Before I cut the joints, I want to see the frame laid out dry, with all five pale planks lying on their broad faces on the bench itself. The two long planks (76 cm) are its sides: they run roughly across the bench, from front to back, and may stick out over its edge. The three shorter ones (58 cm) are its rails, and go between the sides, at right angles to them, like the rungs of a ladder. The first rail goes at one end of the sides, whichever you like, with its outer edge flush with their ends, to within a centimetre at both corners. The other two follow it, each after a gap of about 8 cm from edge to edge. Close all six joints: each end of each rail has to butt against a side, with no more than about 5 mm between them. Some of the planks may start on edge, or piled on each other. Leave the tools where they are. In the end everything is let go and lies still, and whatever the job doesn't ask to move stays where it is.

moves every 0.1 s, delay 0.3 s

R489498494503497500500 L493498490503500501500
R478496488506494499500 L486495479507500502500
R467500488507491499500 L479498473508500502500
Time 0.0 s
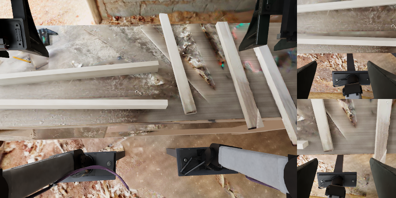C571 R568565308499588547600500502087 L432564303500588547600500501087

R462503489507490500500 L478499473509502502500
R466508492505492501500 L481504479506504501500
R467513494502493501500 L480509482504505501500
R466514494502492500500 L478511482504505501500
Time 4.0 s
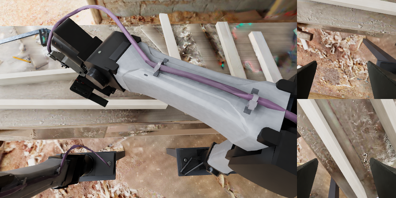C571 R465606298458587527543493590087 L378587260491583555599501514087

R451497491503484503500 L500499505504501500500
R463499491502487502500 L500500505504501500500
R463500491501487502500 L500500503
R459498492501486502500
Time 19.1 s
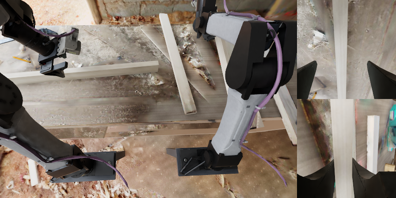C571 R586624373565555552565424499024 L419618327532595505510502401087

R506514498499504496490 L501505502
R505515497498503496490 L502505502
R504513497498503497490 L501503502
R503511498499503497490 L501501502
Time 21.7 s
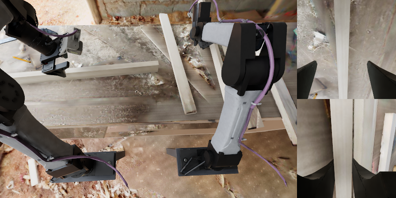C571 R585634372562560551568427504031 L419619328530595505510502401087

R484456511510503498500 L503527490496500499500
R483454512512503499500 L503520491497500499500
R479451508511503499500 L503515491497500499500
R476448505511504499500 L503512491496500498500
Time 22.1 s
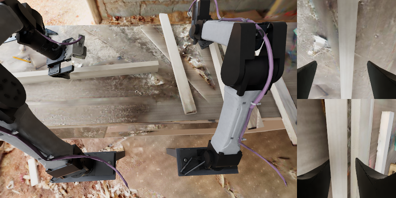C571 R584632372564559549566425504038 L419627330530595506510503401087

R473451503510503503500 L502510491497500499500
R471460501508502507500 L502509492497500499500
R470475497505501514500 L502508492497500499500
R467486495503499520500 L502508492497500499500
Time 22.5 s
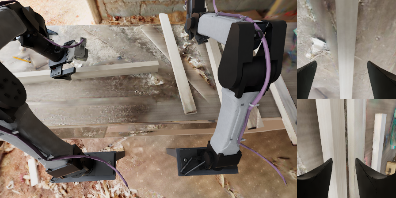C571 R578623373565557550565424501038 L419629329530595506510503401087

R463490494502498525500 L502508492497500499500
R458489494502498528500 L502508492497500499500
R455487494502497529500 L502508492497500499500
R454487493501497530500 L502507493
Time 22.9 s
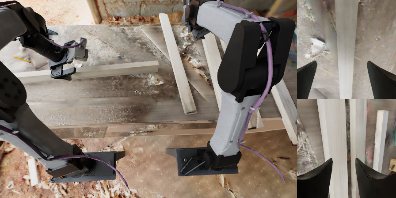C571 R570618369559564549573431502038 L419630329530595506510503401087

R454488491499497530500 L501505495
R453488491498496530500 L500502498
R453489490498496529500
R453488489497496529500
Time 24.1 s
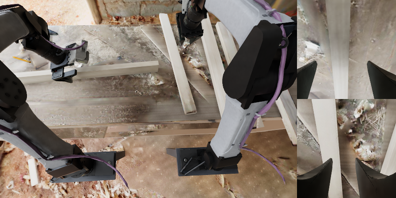C571 R543618358503593537599492514038 L419632327531595503510500400087

R494527491492500503500
R497528492493500502500
R498528495494500501500
R499528494494500501500
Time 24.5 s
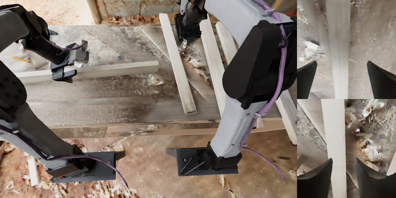C571 R540619356496594535599498515038 L419632327531595503510500400087

R499526495494500501500
R499524495494500501500
R499521496494499501500
R499521496494500501500
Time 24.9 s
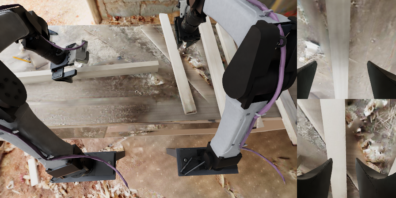C571 R540621356496594534599498516038 L419632327531595503510500400087

R499521496494500501500
R498521496495500501500
R498520496495500501500
R499520496495500501500
R499519496494500501500
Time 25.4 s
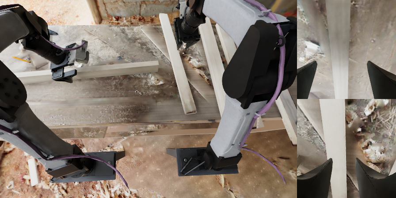C571 R540622356496594533599498516038 L419632327531595503510500400087

R499519496494500501500
R499519496495500501500
R499519496495500501500
R499519496495500501500
R499519496495500501500
R499519496495500501500
R499519496495500501500
R499519495495500501500
R499517496495500501500
R499512497496500501500
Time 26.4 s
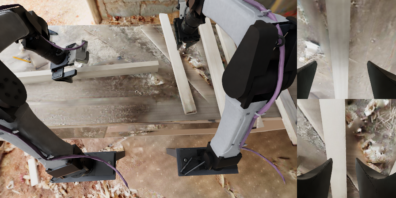C571 R540623356496594533599498516038 L419632327531595503510500400087

R499507498
R499504499
R499504499
R499504499
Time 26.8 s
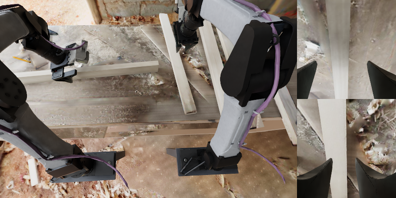C571 R540626355496595531599499516038 L419632327531595503510500400087

R499504499
R499504499
R499504499
R500504499
R500503499
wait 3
R500500500500500500537 L500500500500500500460
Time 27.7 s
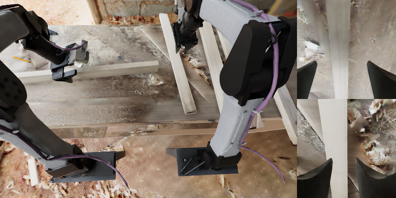C571 R540627355496595529599499516038 L419632327531595503510500400087

R500500501500500500537 L500500500500500500460
R500500501500500500520 L500500500500500500460
L500500500500500500460
L500500500500500500460
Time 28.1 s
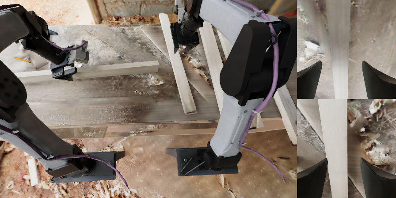C571 R540627354496596529599500516064 L419632327531595503510500400059

L500500500500500500477
L500500500500500500477
L500500499500500500477
R500498501 L498487504503500500490
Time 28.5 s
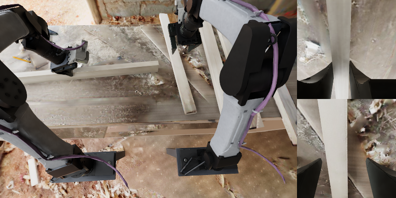C571 R540627354496596529599500516074 L419632327531595503510500400024

R500498501 L496473508507500501490
R500498501 L493459513511500503490
R500498501 L491446517514500504490
R500498501 L489437520517500504490
R500498501 L487429516518500504490
R500498501 L486424511517500504490
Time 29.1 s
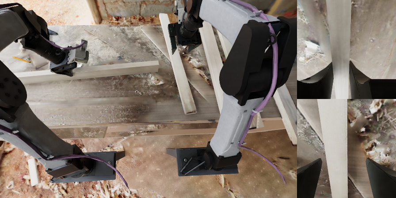C571 R540628354496596529599500516074 L419630327531595503510500400024

L488432509516501504490
L491441510516497503490
L495449510515494502490
L499458512515487501490
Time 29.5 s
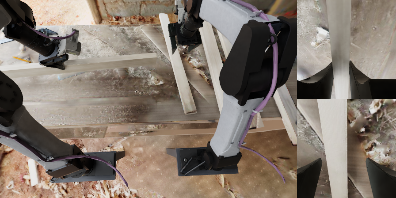C571 R540627354496596529599500516074 L416618329529595508511505401024

L501464517517481500490
R494508500 L502466520519477501490
R488516501 L506470516517476500490
R487527500 L507471515516476501490
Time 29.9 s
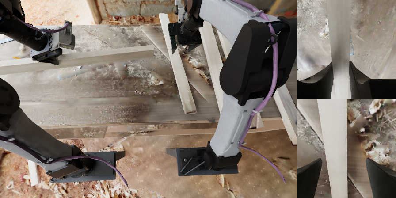C571 R540627355496596529599500516074 L414613332526595517517513402024

R489537496 L508470518516476503490
R490539490496500499500 L506468518516476504490
R492536489495499499500 L503466517516475504490
R494524490496499499500 L499472517515474505490
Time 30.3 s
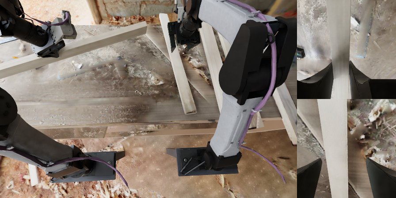C571 R539629357495594533599500515074 L413612339517592536538528412024

R495516492 L497479519514473506490
R495512492 L496474522514474507490
R495511493 L495469524515474508490
R495511492 L494470524515474510490
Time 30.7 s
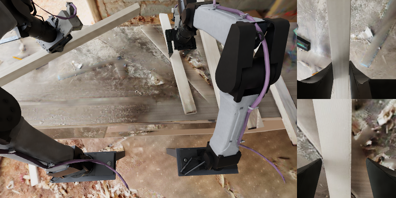C571 R538637357495595531599500515074 L414612347504587548556538426024

R495511492 L493471525515473510490
R495511492 L491471523514472511490
R495511492 L489466524516471513490
R495511492 L488461526517471514490
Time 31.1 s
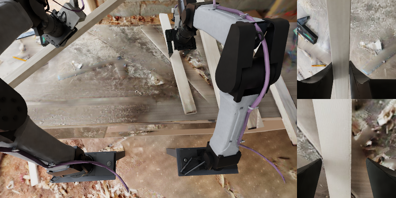C571 R538637357495595531599500515074 L415611353487583555568548444024

R496508494 L489459525517471515490
R497505497 L489459524516471516490
R499503499 L489460520515470517490
R500502499 L489461518514470518490
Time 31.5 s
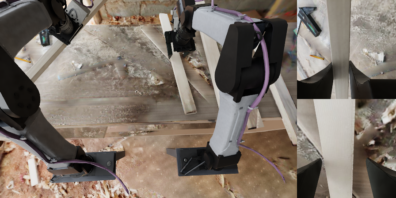C571 R538638356495595530599500516074 L415613358470579553574555460024

R500502499 L489460518514470519490
R500502499 L489461516514472519490
R500503499 L489462515515474519490
R500502499 L490473510513478517490
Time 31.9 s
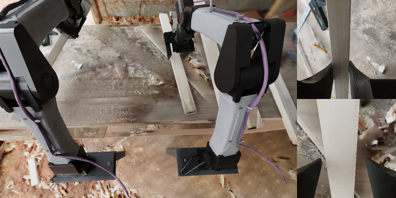C571 R537639355495596529599500516074 L415613364449573546574564480024

R500502499 L490484507512483515490
L491496503510488513490
L493503502507492512490
L494506499505494511490
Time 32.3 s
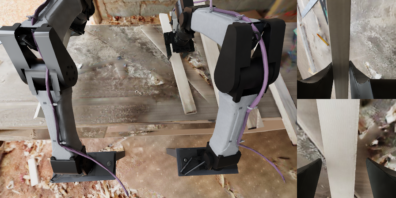C571 R537639355495596529599500516074 L415616369432565534568573497024

L494500495502495510490
L495500494501496509490
L496497496501497508490
L496494498502497507490
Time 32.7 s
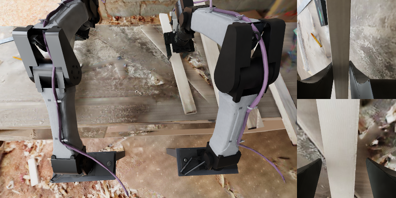C571 R537639355495596529599500516074 L414625371429562533566575504024

L496494499502498507490
L496489499503498507490
L497488499502498506490
L497487499502498505490
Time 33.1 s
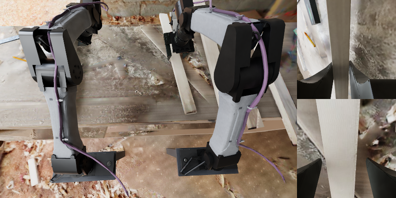C571 R537640355495596529599500516074 L414631369428563530566575502024

L497490499501499505490
L497493499500499504490
L498496498500499504490
L498498498499499503490
L498499498499499503490
L498498498499499503490
L498498498499499503490
L498498498499499503490
L498498499499499503490
L498499498499499503490
L498498499499499503490
L498498499499499503490
L498498499
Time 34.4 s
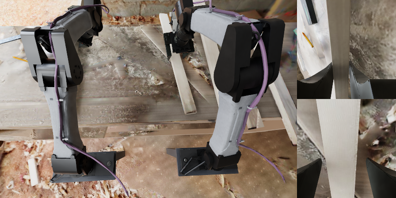C571 R537640355495596529599500516074 L414633369428563530566575501024

L498498499
L498498499
L498498499
L498498499
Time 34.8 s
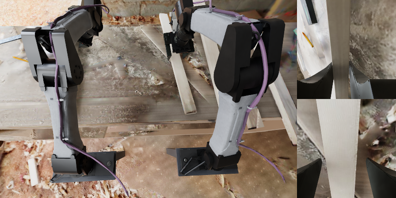C571 R537640355495596529599500516074 L414633369428563530566575501024

L498498499
L498498499
L498498499
L498498499
R500500500500500500460 L498498499500500502515
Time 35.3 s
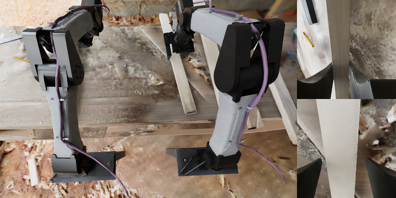C571 R537640355495596529599500516074 L414633369428562529566576501024

R500500500500500500460 L498498499500500501515
R500500500500501500460 L498498499500500501513
R501500500500500500460 L498498499
R501500500500500500460 L498498499
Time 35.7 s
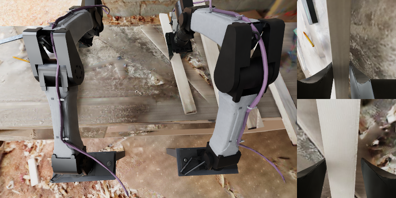C571 R536640355495596529599501516050 L414633369427562529565576501031

R501500500500500500460 L498498499
R500486504503500500490 L506487502503500500500
R500473508506500501490 L513475506505500500500
R499453513509500501490 L520462508508500500500
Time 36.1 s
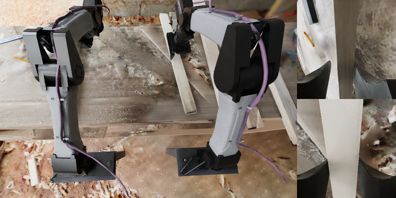C571 R536640355495596529599501516044 L414633369427562529565576501038

R498433517513500502490 L526451513513500500500
R497420518515500503490 L523453508512499497500
R496425521516500503490 L515461506511499496500
R496431521517500503490 L507469506511499496500
R496424519517499503490 L506468501510499494500
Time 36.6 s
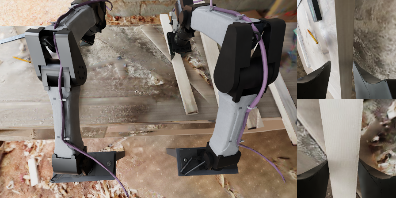C571 R537638353495596526599500516044 L418627368427561529564577500038

R497430515515499503490 L506468501509499494500
R494431515514496503490 L495471492508499488500
R491434514514493502490 L484478484506499483500
R490438512513492502490 L484482484505499482500
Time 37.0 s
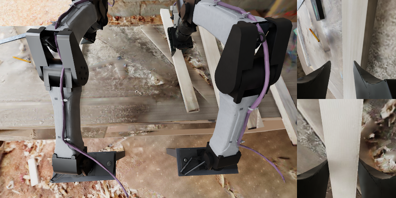C571 R536632355495596528599500516044 L420624368427561529564576501038

R484450511512487503490 L478483481504499479500
R479459509510482503490 L480486477503502477500
R481462509509483503490 L489487481503503479500
R478463509509481503490 L488481483505504477500
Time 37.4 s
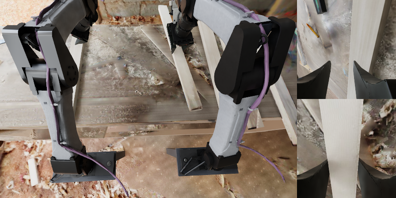C571 R535628355495596528598500520044 L415621363432568528572570504038

R477466509509479504490 L486479481505505476500
R480469508508481503490 L491482483504506478500
R479471507508479503490 L487478483506506478500
R477472507508477503490 L486476483506506477500
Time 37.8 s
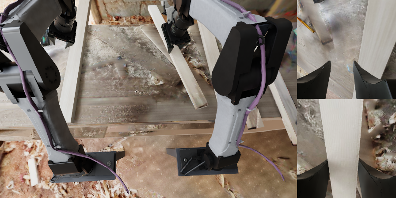C571 R531626354491596528594499534044 L406619356445579525583556505038

R480473508508480503490 L494478488506507480500
R478473507507478503490 L491487488505506479500
R476473507507476503490 L491493488504505478500
R480473509508481504490 L499491496505506482500
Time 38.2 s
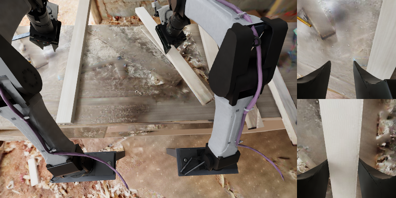C571 R526625354486596526586499551044 L397616348460589524592540505038

R478472508508479504490 L497499494505504482500
R476472507508477504490 L499511489502504481500
R473472506508473504490 L504519492501504483500
R470473505508471504490 L506525496501502487500
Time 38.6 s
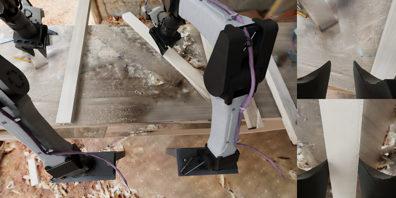C571 R521626353482596522575499566044 L391616341475594521597525504038

R469473504508470504490 L511521500501502490500
R469473505509470504490 L513515502501502492500
R470472505509470504490 L511507503502502493500
R470472505509471505490 L510505503502502494500
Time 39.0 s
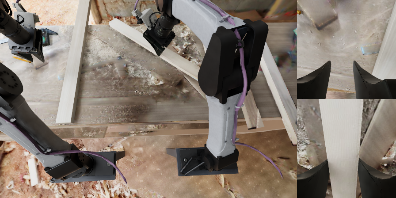C571 R515625352478596517558499582044 L388620337484597520599516504038

R471473505509471505490 L510505504503502494500
R470473505509471505490 L510505503503502494500
R472475503508472505490 L510505503502502494500
R473478503508473505490 L510504503502502494500
